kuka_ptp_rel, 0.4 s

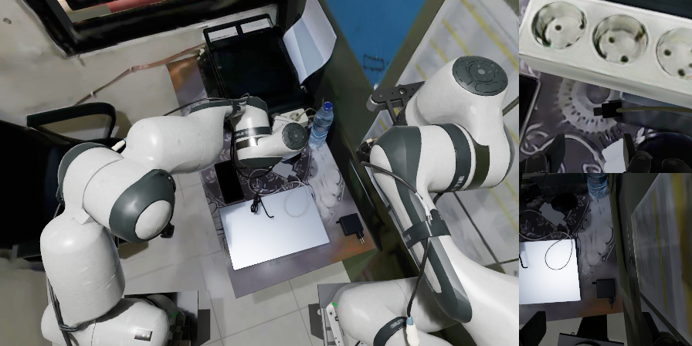R joints 4 -50 -4 -143 -3 99 -7, 317 -314 438, 12 -1 -99, 14 -99 3, 89. L joints -13 31 -30 -115 54 137 -110, 502 -61 93, 31 17 -94, 48 -88 1, 57. Camera 12 -12 1135, 38 -2 -93, -6 -100 0

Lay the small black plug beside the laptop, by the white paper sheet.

R: PTP_REL {A1 0.25, A2 -0.09, A3 0.01, A4 1.46, A5 0.05, A6 -0.71, A7 -0.04}
R: GRIP(89.2)
L: PTP_REL {A1 -1.52, A2 2.12, A3 1.30, A4 1.98, A5 1.42, A6 -0.64, A7 -1.43}
L: GRIP(56.8)
